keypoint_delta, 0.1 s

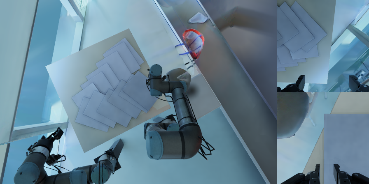R 107 1212 244, 0 100 0, -61 0 -79, 30. L -476 867 -121, -22 89 39, -87 -1 -49, 88. Camera 1286, 0 99 12, 100 0 0

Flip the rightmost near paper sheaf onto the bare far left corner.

R512552491498500495503499503
